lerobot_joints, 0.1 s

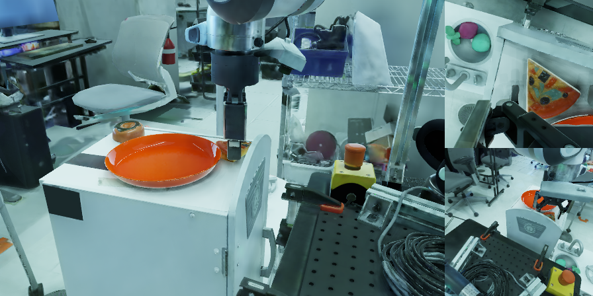R joints 45 10 -53 -145 16 151 -42, 452 -81 13, 0 0 -100, -36 93 0, 77. Camera 242 476 278, 35 -84 -41, -92 -38 0
{"j1.pos": 44.8, "j2.pos": 10.3, "j3.pos": -52.8, "j4.pos": -145.3, "j5.pos": 16.1, "j6.pos": 151.1, "j7.pos": -42.2, "grip.pos": 87}

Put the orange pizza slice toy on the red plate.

{"j1.pos": 45.2, "j2.pos": 10.0, "j3.pos": -53.0, "j4.pos": -145.3, "j5.pos": 15.8, "j6.pos": 151.0, "j7.pos": -41.4, "grip.pos": 43}
